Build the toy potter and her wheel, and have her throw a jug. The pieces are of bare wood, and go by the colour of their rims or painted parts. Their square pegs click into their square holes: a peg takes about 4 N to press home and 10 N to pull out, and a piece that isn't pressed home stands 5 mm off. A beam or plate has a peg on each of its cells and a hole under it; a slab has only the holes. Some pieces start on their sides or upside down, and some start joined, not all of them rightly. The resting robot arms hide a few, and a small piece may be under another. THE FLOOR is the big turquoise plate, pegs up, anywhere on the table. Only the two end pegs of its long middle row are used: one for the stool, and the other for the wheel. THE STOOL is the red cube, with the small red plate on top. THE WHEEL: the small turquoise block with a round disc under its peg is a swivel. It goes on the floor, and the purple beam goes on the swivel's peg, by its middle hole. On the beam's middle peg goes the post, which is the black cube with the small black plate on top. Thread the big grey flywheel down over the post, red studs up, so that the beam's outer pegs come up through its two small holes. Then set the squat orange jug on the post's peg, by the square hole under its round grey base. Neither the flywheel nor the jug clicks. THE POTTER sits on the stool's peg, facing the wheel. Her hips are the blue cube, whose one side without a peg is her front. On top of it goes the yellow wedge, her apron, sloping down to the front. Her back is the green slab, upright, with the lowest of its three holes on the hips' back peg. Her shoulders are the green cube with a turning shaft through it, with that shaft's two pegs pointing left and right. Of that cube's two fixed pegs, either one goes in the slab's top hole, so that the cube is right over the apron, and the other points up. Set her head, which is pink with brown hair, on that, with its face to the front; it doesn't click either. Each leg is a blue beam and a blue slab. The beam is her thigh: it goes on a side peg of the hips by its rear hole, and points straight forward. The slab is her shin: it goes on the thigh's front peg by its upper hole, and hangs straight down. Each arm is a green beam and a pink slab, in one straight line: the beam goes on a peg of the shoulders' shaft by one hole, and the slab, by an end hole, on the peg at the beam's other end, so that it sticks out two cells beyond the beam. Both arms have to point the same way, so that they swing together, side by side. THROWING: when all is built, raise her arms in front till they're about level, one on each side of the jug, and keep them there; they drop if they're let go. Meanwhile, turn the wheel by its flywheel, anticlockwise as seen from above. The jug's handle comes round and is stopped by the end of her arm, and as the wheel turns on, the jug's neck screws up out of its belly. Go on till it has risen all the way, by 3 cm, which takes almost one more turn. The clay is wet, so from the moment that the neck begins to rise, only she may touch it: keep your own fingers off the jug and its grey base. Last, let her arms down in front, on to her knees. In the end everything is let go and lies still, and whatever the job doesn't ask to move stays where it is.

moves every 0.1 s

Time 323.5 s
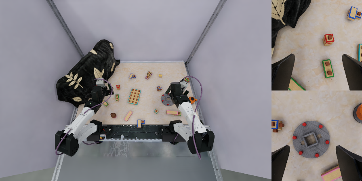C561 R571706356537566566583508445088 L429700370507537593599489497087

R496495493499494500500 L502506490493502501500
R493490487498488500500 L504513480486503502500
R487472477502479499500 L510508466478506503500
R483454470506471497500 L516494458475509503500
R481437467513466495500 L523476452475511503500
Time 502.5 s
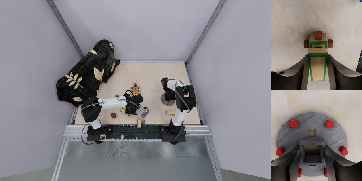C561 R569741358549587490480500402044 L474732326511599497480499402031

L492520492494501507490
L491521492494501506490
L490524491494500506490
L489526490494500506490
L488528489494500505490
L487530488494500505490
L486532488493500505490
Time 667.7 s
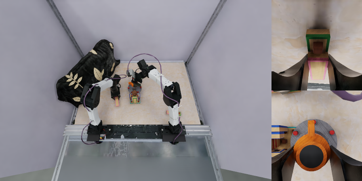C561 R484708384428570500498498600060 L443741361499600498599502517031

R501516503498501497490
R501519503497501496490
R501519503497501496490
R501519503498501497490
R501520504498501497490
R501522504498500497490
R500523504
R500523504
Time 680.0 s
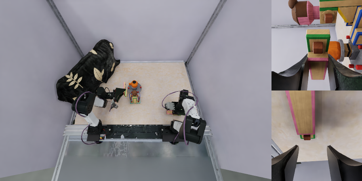C561 R585733325501600501510499599054 L468703362600499501501600505031

R500499496 L502510492495501501490
R500499496 L502509492495501501490
R499499496 L502509492496501500490
R499499496 L502508492496501500490
R499499496 L502507492497501500490
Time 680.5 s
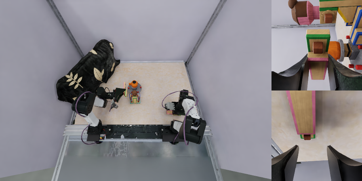C561 R585733325501600501510499600054 L468703362600499501501600505031

R500499496 L502509492496501501490
R500499496 L502510492495501501490
R500499496 L502510492495501501490
R499499497 L502509492496501500490
R499499497 L502508492496501500490
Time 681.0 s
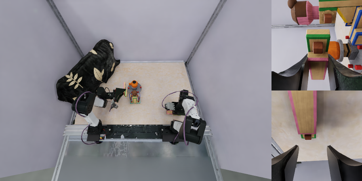C561 R584733325501600500510499600054 L468703362600499501501600505031

R500500497 L502508492496501500490
R500500497 L502510492495501501490
R500500498 L502511492495501501490
R500500498 L502511492495501501490
R500499498 L502510492495501501490
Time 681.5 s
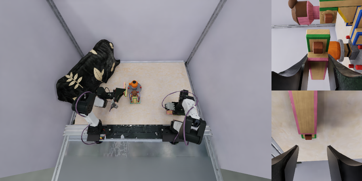C561 R584733325501600500510500600054 L468703362600499501501600505031

R500499498 L502509492496501501490
R499500497 L502509492496501501490
R499501496 L502508492496501500490
R499504495 L502508492496501500490
R499507493499501501500 L502507492497501500490
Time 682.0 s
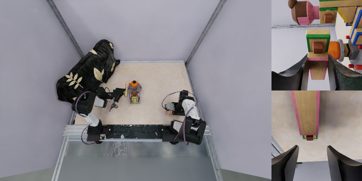C561 R584734324501600500510500600054 L468703362600499501501600505031

R500510497500500501500 L502509492496501501490
R502512504503500500500 L502510492495501501490
R502514507504500500500 L502510492495501501490
R502514508503500500500 L502509492496501500490
R502512507 L502508492496501500490
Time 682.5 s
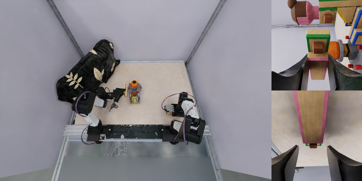C561 R584738322501600499510501600054 L468703362600499501501600505031

R501510505 L502508492496501500490
R500509503501500500500 L502510492495501501490
R499509500 L502510492495501501490
R499508500 L502511492495501501490
R500507500 L502509492495501501490
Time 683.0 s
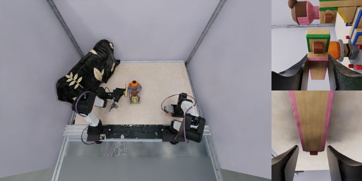C561 R584742322500600499510501600054 L468703362600499501501600505031

R500505502 L502509492496501501490
R501503503 L502509492496501501490
R500502503 L502508492496501500490
R500502502 L502507492497501500490
R500502502 L502507492497501500490
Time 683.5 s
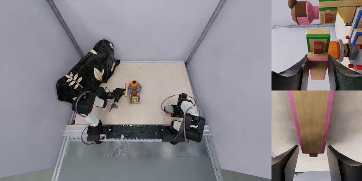C561 R584742322501600500510500600054 L468703362600499501501600505031

R500502501 L502508492496501500490
L502509492495501501490
L502510492495501501490
L502510492495501501490
L502509492496501500490
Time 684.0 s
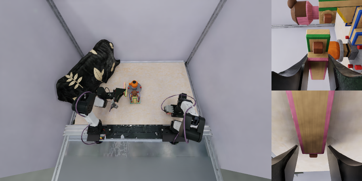C561 R584743322501600500510500600054 L468703362600499501501600504031

L502508492496501500490
L502508492496501500490
L502510492495501501490
L502510492495501501490
L502510492495501501490
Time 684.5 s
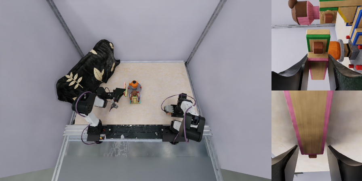C561 R584743322501600500510500600054 L468703362600499501501600505031

L502509492495501501490
L502509492496501501490
L502508492496501500490
L502507492497501500490
L502507492497501500490
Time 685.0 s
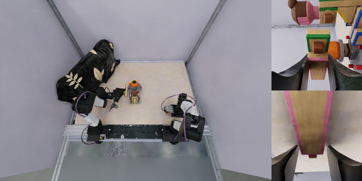C561 R584743322501600500510500600054 L468703362600499501501600505031

L502509492496501501490
L502510492495501501490
L502510492495501501490
L502508492496501500490
L502508492496501500490
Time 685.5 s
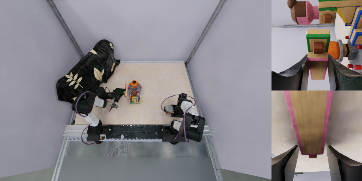C561 R584743322501600500510500600054 L468703362600499501501600505031

L502508492497501500490
L502509492496501501490
L502510492495501501490
L502511492495501501490
L502509492495501501490
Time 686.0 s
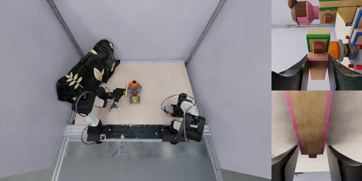C561 R584743322501600500510500600054 L468703362600499501501600505031

L502509492496501501490
L502509492496501500490
L502507492497501500490
L502507492497501500490
L502509492496501501490
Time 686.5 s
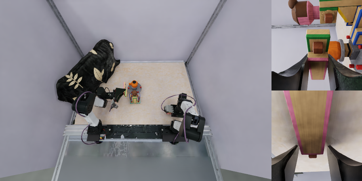C561 R584743322501600500510500600054 L468703362600499501501600506031

R500500500499500500460 L502510492495501501490
R500500500499500500460 L502510492495501501490
R500500500499500500460 L502509492495501500490
R500499501500500500470 L502508492496501500490
R500499500500500500470 L502508492496501500490
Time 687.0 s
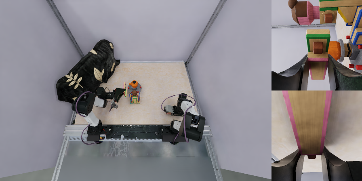C561 R584743322501600499510501600031 L468703362600499501501600506031

R500499500500500500470 L502509492495501501490
L502510492495501501490
L502511492495501501490
L502509492496501501490
L502508492496501501490
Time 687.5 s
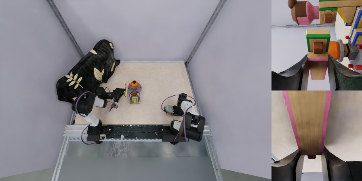C561 R584743322501600499510501600031 L468703362600499501501600505031

R499498498498500501490 L502508492496501501490
R498496495 L502508492496501500490
R497489493497500501490 L502507492497501500490
R496482492496501502490 L502506492
R493473499501505503490 L502508492496501500490
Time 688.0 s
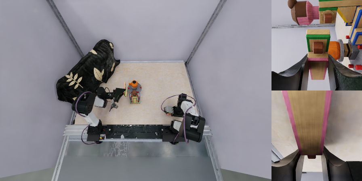C561 R583741320499600496510504599031 L468703362600499501501600505031

R491466507506510505490 L502509492496501501490
R480467515513521510490 L502509492495501501490
R471470519518530516490 L502509492495501501490
R460474522520537524490 L502508492496501500490
R453474526522540529490 L502507492497501500490
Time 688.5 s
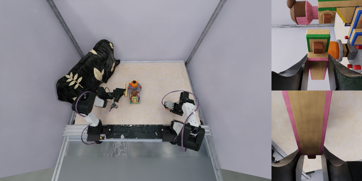C561 R577732324489598515536490593031 L468703362600499501501600505031

R448472529521540536490 L502507492497501500490
R446471531520539540490 L502508492496501501490
R445469532517535546490 L502509492495501501490
R444468532515531549490 L502509492495501501490
R443467531510526553490 L502508492496501500490
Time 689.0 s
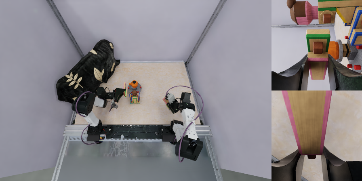C561 R560724331462581544575499567031 L468703362600499501501600504031

R444465531508521555490 L502507492497501500490
R446461532504515556490 L502507492497501500490
R447458533503510557490 L502508492496501500490
R448457531499504554490 L502509492495501501490
R450458528497499552490 L502509492495501501490
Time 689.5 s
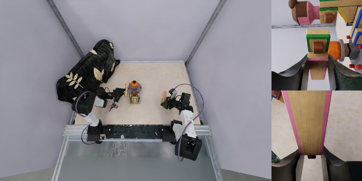C561 R543717340433549555574547548031 L468703362600499501501600505031

R454458524495493546490 L502510492495501501490
R456459521494489541490 L502508492496501500490
R460460517493486535490 L502507492496501500490
R462462514493485531490 L502507492497501500490
R465463510493483528490 L502509492496501501490
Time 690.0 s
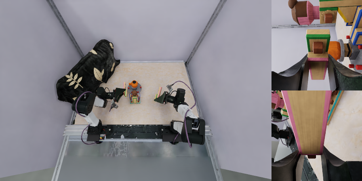C561 R530712346414526544544581538031 L468703362600499501501600505031

R466464508491481526490 L502509492495501501490
R466466506488478523490 L502510492495501501490
R465465505486476521490 L502508492496501500490
R462462509485473517490 L502508492496501500490
R461460512484471515490 L502507492497501500490
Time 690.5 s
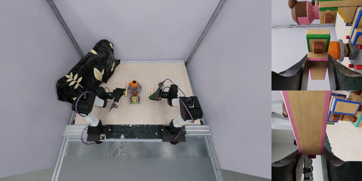C561 R515707349401507516509599514031 L468703362600499501501600505031

R462469512486473511490 L502509492496501501490
R465480510488477508490 L502510492495501501490
R473495504494485504490 L502510492495501501490
R479502502499492503490 L502509492496501501490
R487502500503496502490 L502508492496501500490
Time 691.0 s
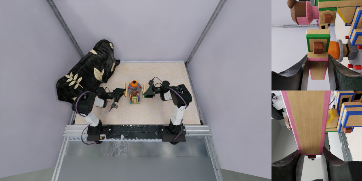C561 R504707353400500494500600495031 L468703362600499501501600504031

R491501501504498502490 L502508492496501500490
R494497502506499502490 L502507492497501500490
R494493503507499502490 L502509492496501501490
R495492503508499502490 L502510492495501501490
R495492503507499502490 L502510492495501501490
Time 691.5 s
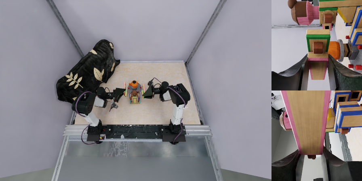C561 R503708352400499493500600493031 L468703362600499501501600505031

R495492503507499502490 L502509492496501501490
R495492503507499502490 L502508492496501500490
R495493503507499502490 L502508492496501500490
R495493502506499502490 L502507492497501500490
R495493502506500502490 L502509492496501501490
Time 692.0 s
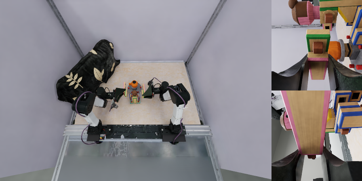C561 R503708353400499493500600493031 L468703362600499501501600506031

R495493502506500502490 L502510492495501501490
R495493502507500502490 L502510492495501501490
R496493502506499501490 L502509492495501501490
R496494502506499501490 L502508492496501500490
R496494502506499501490 L502508492496501500490
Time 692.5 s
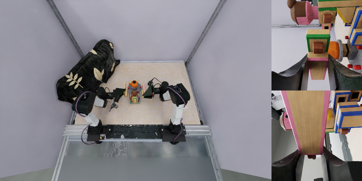C561 R503708353400499492500600492031 L468703362600499501501600505031

R495493502507500502490 L502507492497501500490
R495492502508500502490 L502509492496501501490
R495491502508500502490 L502510492495501501490
R496492502507499502490 L502510492495501501490
R496492502507499502490 L502509492496501501490
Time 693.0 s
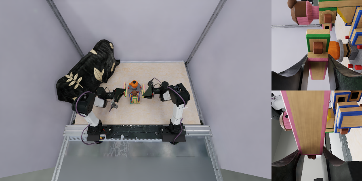C561 R503708353400499492500600493031 L468703362600499501501600504031

R496492502507500502490 L502508492496501500490
R496492502507500502490 L502508492496501500490
R495492502507500502490 L502507492497501500490
R496493502507500502490 L502509492496501501490
R496493502507500502490 L502510492495501501490
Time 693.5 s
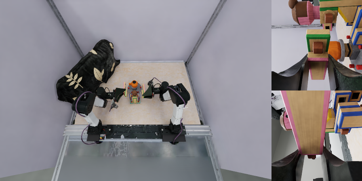C561 R503708353400499492500600494031 L468703362600499501501600505031

R496493502506499502490 L502510492495501501490
R495493502506499501490 L502509492496501501490
R496493502506500501490 L502508492496501500490
R496494502506500501490 L502508492496501500490
R496492502507500502490 L502507492496501500490
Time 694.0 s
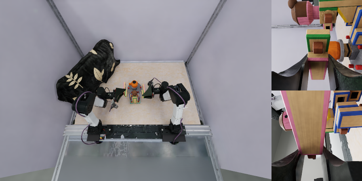C561 R503709353400500492500600492031 L468703362600499501501600505031

R496491502508500502490 L502509492496501501490
R496491502508500502490 L502510492495501501490
R496491502507500502490 L502510492495501501490
R496491502507500502490 L502509492496501501490
R496491502507500502490 L502508492496501500490
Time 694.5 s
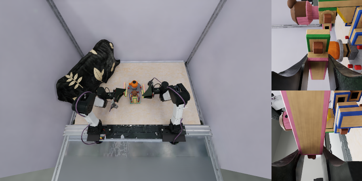C561 R503709353400499492500600493031 L468703362600499501501600504031

R496492502507500502490 L502508492496501500490
R496492502507500502490 L502507492497501500490
R496492502507500502490 L502509492496501501490
R496493502506499501490 L502510492495501501490
R496493502505499501490 L502510492495501501490
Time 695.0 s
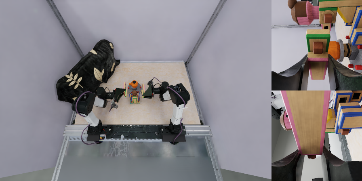C561 R503708353400499492500600494031 L468703362600499501501600505031

R496494502505499501490 L502509492496501501490
R497493502505500501490 L502508492496501500490
R497493502505500501490 L502508492496501500490
R497493502505500501490 L502507492497501500490
R497493502506500501490 L502509492496501501490
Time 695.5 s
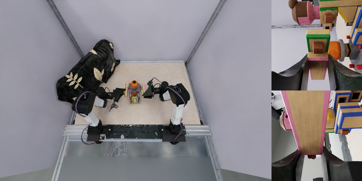C561 R503708353400499492500600494031 L468703362600499501501600506031

R497493502506500502490 L502510492495501501490
R497493502506500502490 L502510492495501501490
R497493502506500502490 L502509492495501501490
R497494502505500501490 L502508492496501500490
R497495502505500501490 L502508492496501500490
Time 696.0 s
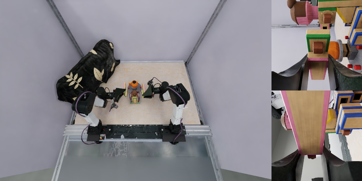C561 R503708353400499492499600495031 L468703362600499501501600504031

R497496502504500501490 L502507492497501500490
R497495502505500501490 L502509492496501501490
R497495502505500501490 L502510492495501501490
R497495502505500501490 L502510492495501501490
R497495502505500501490 L502509492496501501490
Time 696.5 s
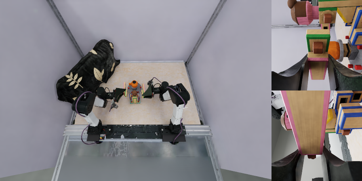C561 R503708353400499492499600495031 L468703362600499501501600504031

R497495502505500501490 L502508492496501500490
R497495502504499501490 L502508492496501500490
R498495501504500501490 L502507492497501500490
R499496501 L502509492496501501490
R500498500 L502510492495501501490
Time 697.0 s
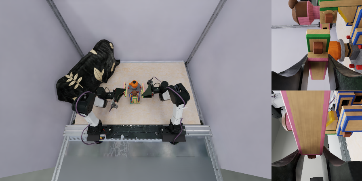C561 R502707353400499491499600497031 L468703362600499501501600505031

R500498500 L502510492495501501490
R500498500 L502509492495501501490
R500498500 L502508492496501500490
R500498500 L502508492496501500490
R500498500 L502507492497501500490
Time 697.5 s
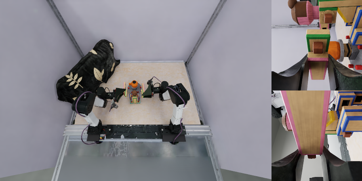C561 R502707353400499491499600498031 L468703362600499501501600505031

L502509492496501501490
L502510492495501501490
L502510492495501501490
L502509492496501501490
L502508492496501500490
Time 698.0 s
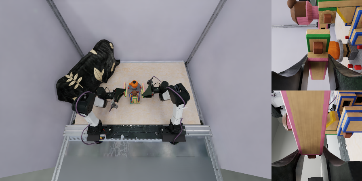C561 R502707353400498491498600499031 L468703362600499501501600504031

L502508492496501500490
L502507492497501500490
L502509492496501501490
L502510492495501501490
L502510492495501501490
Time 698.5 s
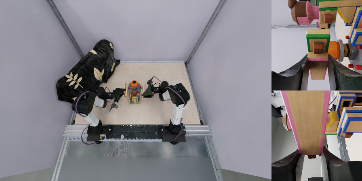C561 R502707353400498492498600499031 L468703362600499501501600505031

L502509492496501501490
L502508492496501500490
L502508492496501500490
L502507492497501500490
L502509492496501501490
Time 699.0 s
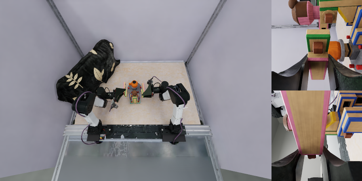C561 R502706353400498492498600500031 L468703362600499501501600506031

L502510492495501501490
L502510492495501501490
L502509492495501501490
L502508492496501500490
L502508492496501500490
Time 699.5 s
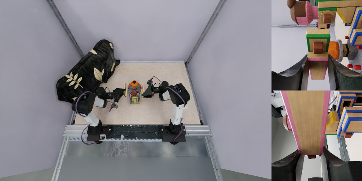C561 R502707353400498492498600500031 L468703362600499501501600505031

L502507492497501500490
L502509492496501501490
L502510492495501501490
L502510492495501501490
L502509492496501501490
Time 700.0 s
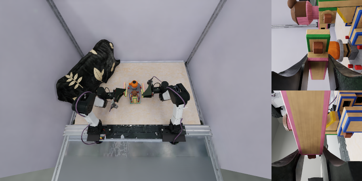C561 R502707353400498492498600500031 L468703362600499501501600504031

L502508492496501500490
L502508492496501500490
L502507492497501500490
L502509492496501501490
R498500500 L504511492495501501490
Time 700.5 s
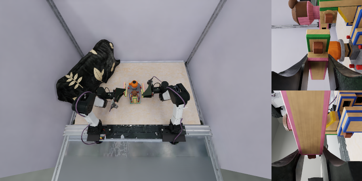C561 R502707353400498492498600500031 L468703362600499501501600506031

R497500500 L505512492495501501490
R492500501500503500490 L508511494496499500490
R488501503501505501490 L511512497496497500490
R486501503501506501490 L512514497496497500490
R486502503502506501490 L512515497495497500490
